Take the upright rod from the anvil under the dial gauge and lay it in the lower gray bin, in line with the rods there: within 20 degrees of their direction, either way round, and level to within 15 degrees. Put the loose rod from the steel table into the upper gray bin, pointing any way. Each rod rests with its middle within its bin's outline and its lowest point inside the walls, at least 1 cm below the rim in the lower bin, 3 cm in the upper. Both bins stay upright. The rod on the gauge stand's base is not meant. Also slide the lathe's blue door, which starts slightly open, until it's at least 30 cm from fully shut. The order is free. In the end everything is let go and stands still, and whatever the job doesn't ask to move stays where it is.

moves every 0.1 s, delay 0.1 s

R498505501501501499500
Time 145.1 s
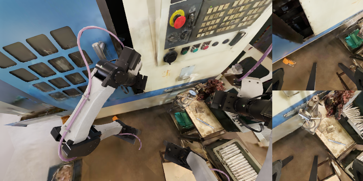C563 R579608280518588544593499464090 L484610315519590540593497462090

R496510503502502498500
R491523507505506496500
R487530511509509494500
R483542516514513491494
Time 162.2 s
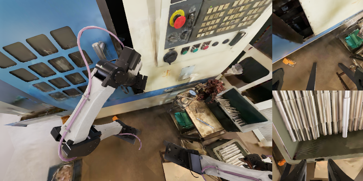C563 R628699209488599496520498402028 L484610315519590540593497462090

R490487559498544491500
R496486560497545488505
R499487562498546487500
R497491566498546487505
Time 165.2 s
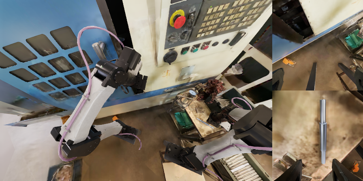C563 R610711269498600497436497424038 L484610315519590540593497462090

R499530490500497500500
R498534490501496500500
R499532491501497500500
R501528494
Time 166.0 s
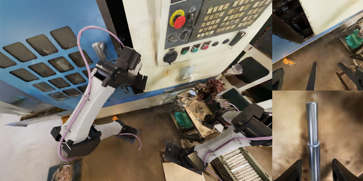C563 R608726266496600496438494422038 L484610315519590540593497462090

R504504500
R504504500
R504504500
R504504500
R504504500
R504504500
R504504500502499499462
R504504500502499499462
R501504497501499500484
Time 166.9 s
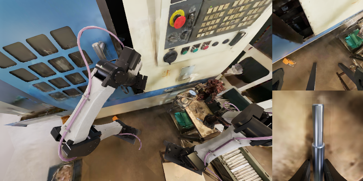C563 R609726266498600497438496421015 L484610315519590540593497462090

R500504497500499500488
R500503497500500501488
R499503497500500501488
R499497497
R499491497
R499473498500501500490
R498454498501503500490
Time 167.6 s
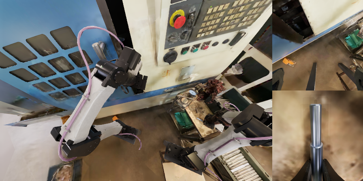C563 R609726266498600497439497421013 L484610315519590540593497462090

R500428502502509499490
R504409508503515497490
R509403512503520496490
R507406509502523498490
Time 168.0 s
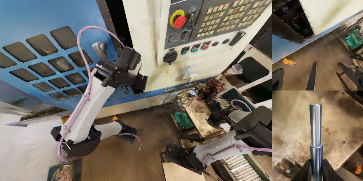C563 R612704268503600501431503427013 L484610315519590540593497462090

R522421513501525500490
R536432517501527500490
R554454521501526500490
R561476519500524501490
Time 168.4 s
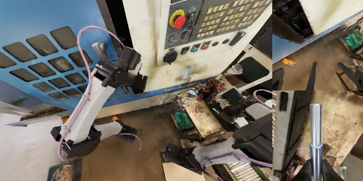C563 R623684276508600505419510442013 L484610315519590540593497462090

R563498514498522503490
R561506512497521504490
R551516512497517504490
R542525511498515503490
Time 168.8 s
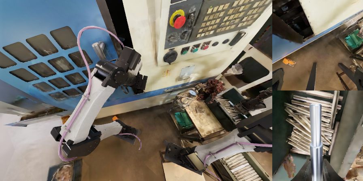C563 R648685285511599505409512460013 L484610315519590540593497462090

R519542502497510506490
R504555496496507507490
R495556493497505507490
R498549496498503505490
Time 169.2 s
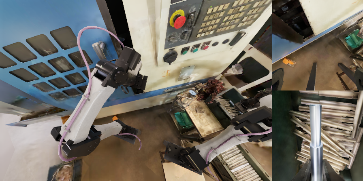C563 R656701287507600502406507467013 L484610315519590540593497462090

R505532501
R510519504503503498490
R509508505503502497490
R509504505503502497490
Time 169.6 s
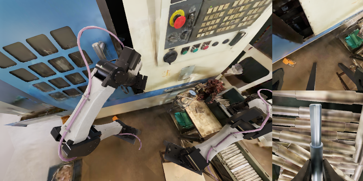C563 R654717286502600499405502468013 L484610315519590540593497462090

R508500505503502498490
R506499503502502498490
R504499502
hold
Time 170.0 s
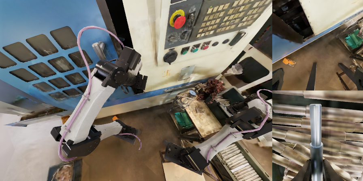C563 R656717287505600500405504468013 L484610315519590540593497462090

hold
hold
hold
R501500500501502500514
R501500500501501500513
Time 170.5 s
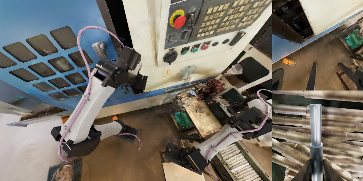C563 R656717287505600500405505469014 L484610315519590540593497462090

R500500500501501501511
hold
R497500500
R497500500
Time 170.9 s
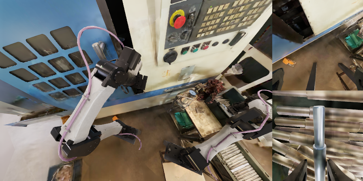C563 R657718287506600502405506470025 L484610315519590540593497462090

R497499500 L497498499502500499500
R497500500 L495496498504500499500
R497494500 L488491496509500497494
R497489500 L481484495515500495494
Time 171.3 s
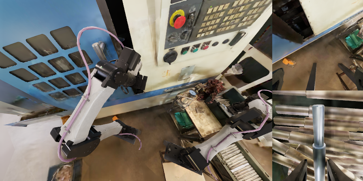C563 R657717287505600502405505470025 L484610314520589541593497462089

R499473500500499499500 L472476494522500493490
R500457500 L467470494527500492493
R502432501501500496500 L464466497531498493490
R506407504502500493500 L464464500532497493494
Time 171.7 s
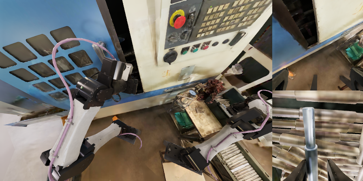C563 R654716285502600500405502470025 L473604310525577558593497464076

R497397500504500489500 L464463506531493494493
R483399491504500488500 L465463511530491495495
R460428479503500486500 L467462514529489496494
R453453478505500481500 L469464517527487496500
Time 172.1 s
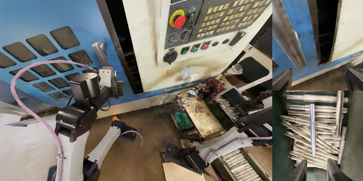C563 R647688281506600502404507471025 L457594310518552584598500479066

R456474482506499480500 L474466516524489497500
R469481490507499479500 L478466514523490497500
R492480500508500479500 L485471511518493498500
R503479504507501481500 L490476509515496499500
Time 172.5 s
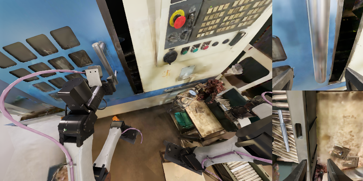C563 R628686273512599503405513470025 L449588314507537593600500493065

R511479507506501484500 L496482506511499499500
R512482507504501487500 L498487504508500499500
R510483505503500490500 L501490502506501500500
R508484504502500492500 L502491502505501500500
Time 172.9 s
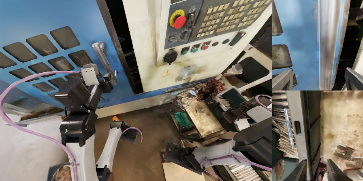C563 R628685273521598506407522471025 L447585316504530595600499496065

R507484503502500493500 L502492502504501500500
R506484503502500493500 L501493501504501500500
R505486503501500494500 L501494501503500500500
R503491502501500496500 L501496501
